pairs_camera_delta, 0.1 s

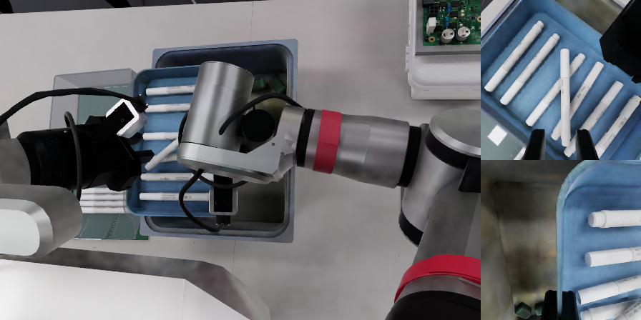R -21 -12 742, 3 14 99, -100 -2 3, 2. L -166 -18 711, 55 -14 82, 59 76 -26, 26. Camera 856, -26 -14 -96

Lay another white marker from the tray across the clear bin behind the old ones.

R: position x=+0 y=+0 z=+0 rotation rx=+0.1 ry=-0.1 rz=+0.0 grip=-2 | L: position x=+8 y=+1 z=-4 rotation rx=+0.1 ry=+0.6 rz=+0.3 grip=+1
